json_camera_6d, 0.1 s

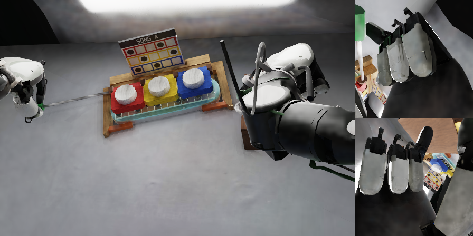R 197 1 715, -4 58 82, -14 81 -57, 39, tips 38 107 70, 42 41 77, 22 76 5, 36 77 -8, 48 76 -26. L -314 -24 975, 58 48 66, -4 -79 61, 14, tips 37 -87 63, 37 -44 65, 23 -70 6, 37 -68 -8, 51 -65 -21. Camera 719, -22 -59 -77
{"right": {"position": [0.197, 0.001, 0.715], "rotation": [0.990, 0.134, -0.049, -0.138, 0.807, -0.575], "gripper": 0.039, "thumb": [0.038, 0.107, 0.070], "index": [0.042, 0.041, 0.077], "middle": [0.022, 0.076, 0.005], "ring": [0.036, 0.077, -0.008], "little": [0.048, 0.076, -0.026]}, "left": {"position": [-0.314, -0.024, 0.975], "rotation": [-0.811, 0.381, 0.444, -0.037, -0.791, 0.611], "gripper": 0.014, "thumb": [0.037, -0.087, 0.063], "index": [0.037, -0.044, 0.065], "middle": [0.023, -0.070, 0.006], "ring": [0.037, -0.068, -0.008], "little": [0.051, -0.065, -0.021]}}

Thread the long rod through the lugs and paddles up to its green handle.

{"right": {"position": [0.197, 0.001, 0.715], "rotation": [0.990, 0.133, -0.050, -0.138, 0.806, -0.575], "gripper": 0.045, "thumb": [0.038, 0.106, 0.070], "index": [0.042, 0.042, 0.077], "middle": [0.022, 0.076, 0.005], "ring": [0.036, 0.077, -0.008], "little": [0.048, 0.076, -0.026]}, "left": {"position": [-0.299, -0.025, 0.973], "rotation": [-0.792, 0.397, 0.464, -0.033, -0.787, 0.616], "gripper": 0.007, "thumb": [0.037, -0.087, 0.063], "index": [0.037, -0.044, 0.065], "middle": [0.023, -0.070, 0.006], "ring": [0.037, -0.068, -0.008], "little": [0.051, -0.065, -0.021]}}
